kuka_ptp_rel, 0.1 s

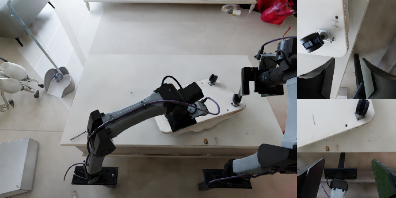R joints -12 86 111 -88 -5 -9, 277 -358 303, 46 -1 -89, -1 -100 0, 87. L joints -62 113 114 -72 4 13, 189 -58 183, 9 -33 -94, -97 -25 -1, 50. Camera -112 49 849, 54 2 -84, 2 -100 -1

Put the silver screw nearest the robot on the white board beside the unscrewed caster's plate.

L: PTP_REL {A1 -0.02, A2 -0.05, A3 -0.04, A4 0.02, A5 -0.01, A6 -0.02}
